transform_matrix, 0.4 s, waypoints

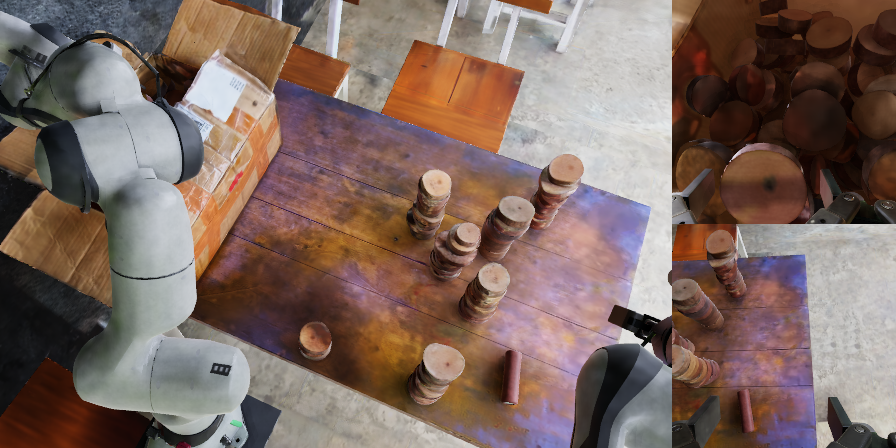R 350 -347 384, 46 2 -89, -2 -100 -3, 88. L 511 718 168, 35 -39 -85, -91 -34 -21, 88. Camera -108 -40 1269, 43 19 -88, 41 -91 0
right matrix: 0.887 -0.018 0.461 0.350 -0.029 -0.999 0.016 -0.347 0.461 -0.028 -0.887 0.384; gripper: 0.088
left matrix: 0.210 -0.914 0.346 0.511 -0.854 -0.344 -0.391 0.718 0.477 -0.213 -0.853 0.168; gripper: 0.088

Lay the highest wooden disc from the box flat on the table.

left matrix: 0.207 -0.919 0.335 0.512 -0.858 -0.335 -0.389 0.721 0.469 -0.207 -0.858 0.166; gripper: 0.045
